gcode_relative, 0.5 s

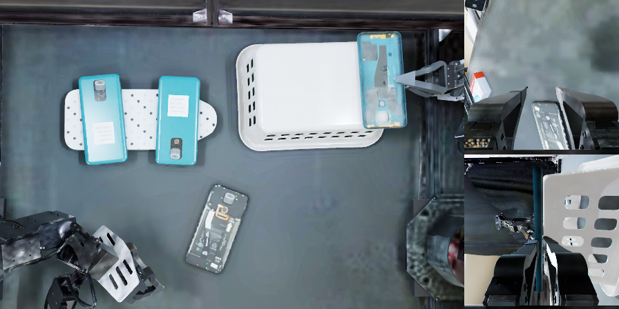R 299 -319 117, -6 100 1, -1 0 -100, 2. L -49 104 69, -52 -48 -71, 47 53 -71, 31. Camera 146 4 843, 3 -5 -100, 1 -100 5

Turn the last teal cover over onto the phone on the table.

T1 G91 G1 X-0.9 Y-0.2 Z24.0 A-0.3 B1.5 C0.1 S0.0
T2 G91 G1 X0.0 Y0.0 Z0.0 A0.0 B0.0 C0.0 S32.0
